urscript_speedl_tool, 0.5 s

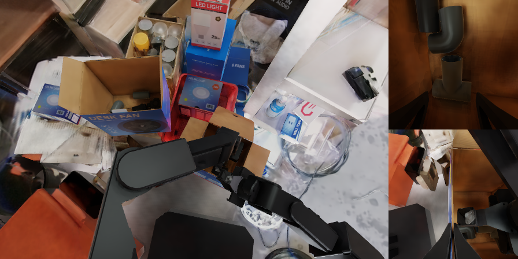R 79 669 34, -62 72 31, 44 -1 90, 3. L 119 793 136, 12 99 -10, -90 15 42, 58. Camera 976, 0 96 28, 100 0 0

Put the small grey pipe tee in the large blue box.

speedl(in_tool([-0.001, 0.001, 0.000, 0.00, 0.00, 0.00]), a=5) # right
rq_move(255) # right
speedl(in_tool([0.009, -0.003, -0.021, 0.07, 0.00, 0.01]), a=5) # left
rq_move(106) # left
